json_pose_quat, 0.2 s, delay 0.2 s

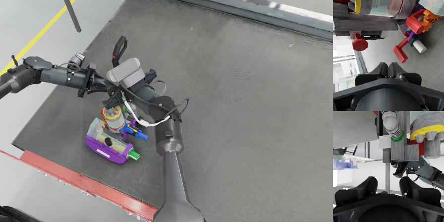R 468 78 221, 44 83 -35, -88 47 1, 39. L 500 152 107, 38 -78 -49, -22 44 -87, 0. Camera 131 -195 760, 46 17 -87, 35 -94 0
{"right": {"position": [0.468, 0.078, 0.221], "rotation": [0.489, -0.418, 0.706, 0.297], "gripper": 0.039}, "left": {"position": [0.500, 0.152, 0.107], "rotation": [0.114, -0.194, 0.842, -0.490], "gripper": 0.000}}

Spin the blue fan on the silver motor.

{"right": {"position": [0.461, 0.063, 0.225], "rotation": [0.491, -0.419, 0.705, 0.294], "gripper": 0.040}}
